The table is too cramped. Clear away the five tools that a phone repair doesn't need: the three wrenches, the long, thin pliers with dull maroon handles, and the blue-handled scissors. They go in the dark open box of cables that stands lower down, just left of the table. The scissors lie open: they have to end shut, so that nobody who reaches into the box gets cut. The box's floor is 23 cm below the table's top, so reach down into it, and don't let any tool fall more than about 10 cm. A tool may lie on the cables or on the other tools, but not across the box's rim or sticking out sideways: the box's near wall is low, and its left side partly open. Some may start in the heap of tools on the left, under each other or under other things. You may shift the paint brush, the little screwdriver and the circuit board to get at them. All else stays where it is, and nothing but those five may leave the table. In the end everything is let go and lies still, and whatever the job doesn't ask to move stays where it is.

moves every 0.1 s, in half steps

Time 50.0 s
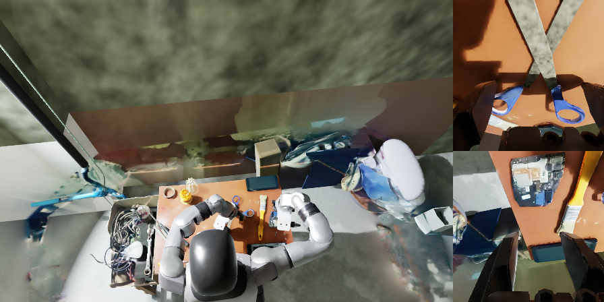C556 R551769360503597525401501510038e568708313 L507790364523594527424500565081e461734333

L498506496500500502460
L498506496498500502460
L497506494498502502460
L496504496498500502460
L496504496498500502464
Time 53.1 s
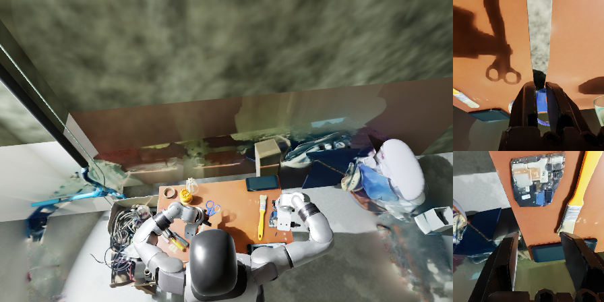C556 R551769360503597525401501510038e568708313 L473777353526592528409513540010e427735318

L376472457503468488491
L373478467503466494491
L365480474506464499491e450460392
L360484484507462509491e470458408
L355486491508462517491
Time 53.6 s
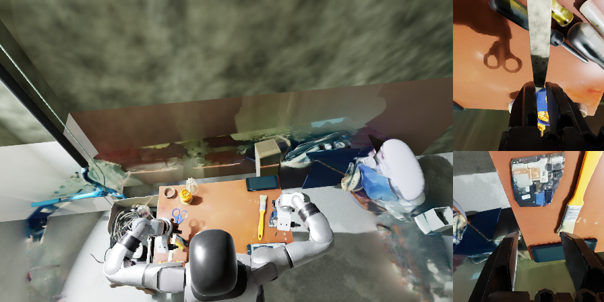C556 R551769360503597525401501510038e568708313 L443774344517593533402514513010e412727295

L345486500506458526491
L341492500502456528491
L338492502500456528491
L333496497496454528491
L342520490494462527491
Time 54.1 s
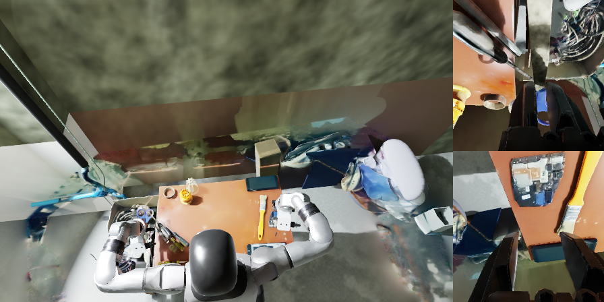C556 R551769360503597525401501510038e568708313 L411773344490593535402496482010e411719288

L356546483492468525491
L396592481496490518491
L428624480499506514491
L459646486505522510491
L471650489509530507491
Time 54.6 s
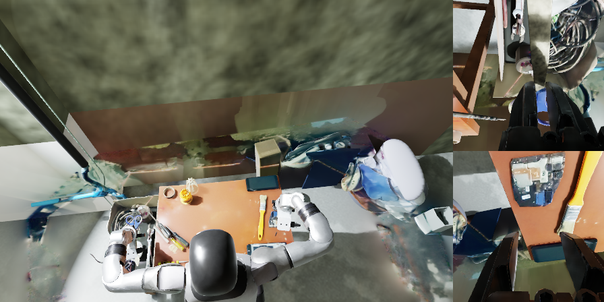C556 R551769360503597525401501510038e568708313 L397796344486591539402493481010e413732291

L479642486507526507491
L480632484503520510491
L488622475497502514491
L489616469492488519491
L483588467492480519491
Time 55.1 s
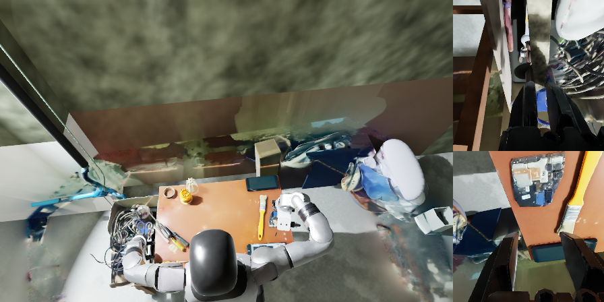C556 R551769360503597525401501510038e568708313 L401822347486588545402492485010e422747300

L477566470490480519491
L469532469491488517491
L471516466489496513491
L471502470493500509515
L484506475493502507515
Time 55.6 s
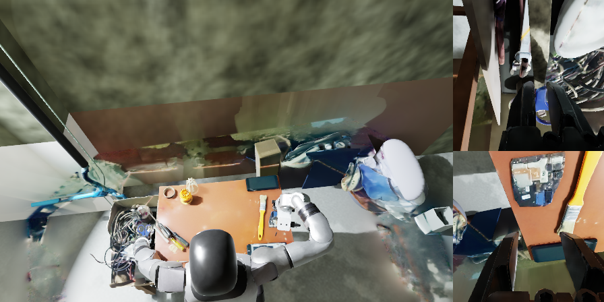C556 R551769360503597525401501510038e568708313 L399828346478588543404487477017e431753306

L488504477492502505512
L488506477492502505500
L492506483494502503500
L497506488
L493500495
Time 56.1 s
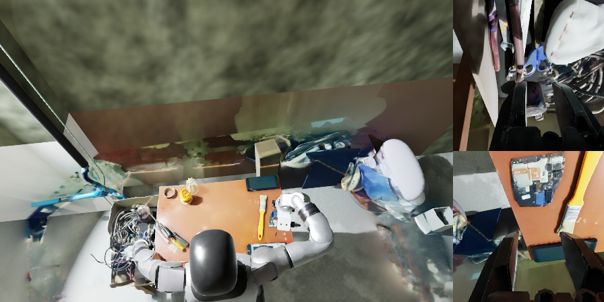C556 R551769360503597525401501510038e568708313 L398828343476588541404485478023e431753306

hold
hold
hold
hold
hold
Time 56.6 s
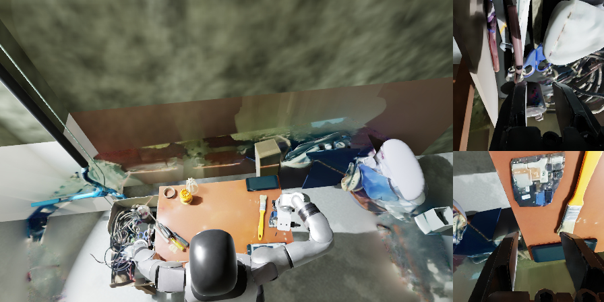C556 R551769360503597525401501510038e568708313 L397828343476588540404484478023e430752305

hold
L498474500500500498500
L492450499502500496500
L498410504503498488500
L517392515506498481500
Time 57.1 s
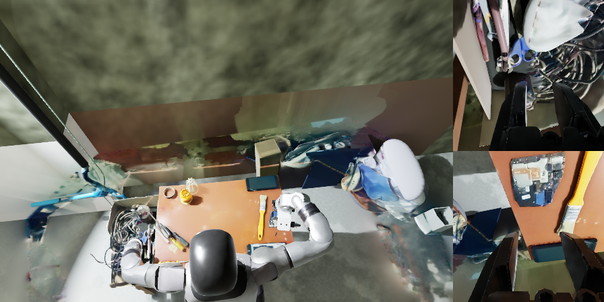C556 R551769360503597525401501510038e568708313 L392818341475588540404483478023e419743297

L507368511507492485500
L513366513509488485500e461388467
L515378515509488485500e478400478
L513392507507486487500
L512426503503490490500
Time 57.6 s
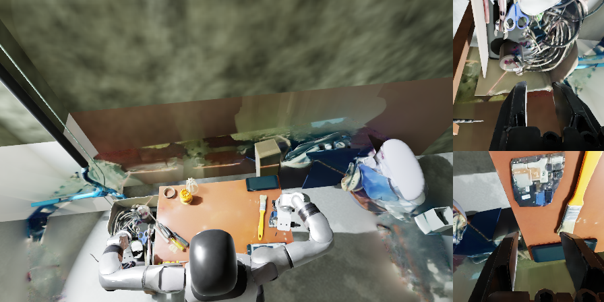C556 R551769360503597525401501510038e568708313 L391792341477589540405489470023e411722291

L509440509505492493500
L507468509504496496500
L505478510
L503490508
L503488510
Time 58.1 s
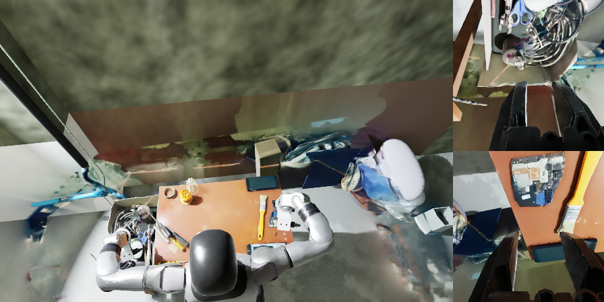C556 R551769360503597525401501510038e568708313 L392787341479589540406492468023e411718290

L501488508
L501490508
L501492506
L500496504
hold
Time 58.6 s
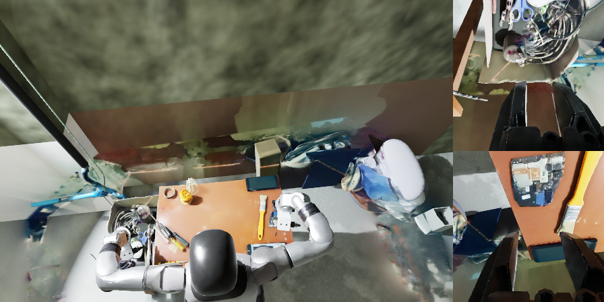C556 R551769360503597525401501510038e568708313 L392786342479588541406493468023e411718290

hold
hold
hold
hold
hold
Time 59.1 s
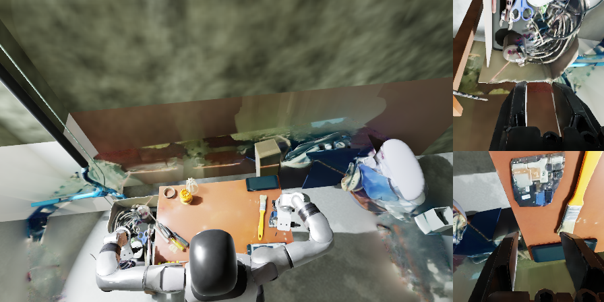C556 R551769360503597525401501510038e568708313 L392786342479588542406493467023e411718290

hold
hold
hold
hold
hold
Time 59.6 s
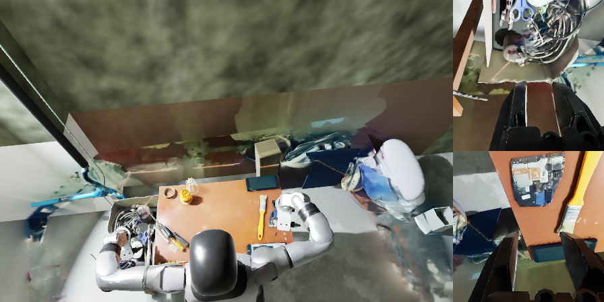C556 R551769360503597525401501510038e568708313 L392786342479588542406493467023e411718290

hold
hold
hold
hold
hold
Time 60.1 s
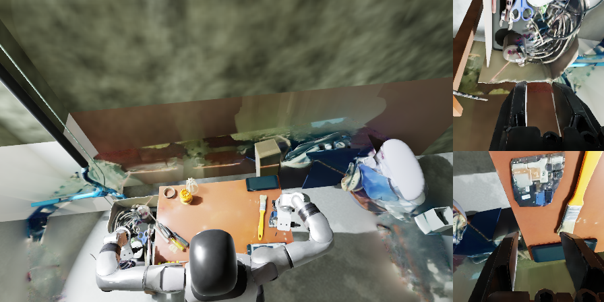C556 R551769360503597525401501510038e568708313 L392786342479588542406493467023e411718290

done
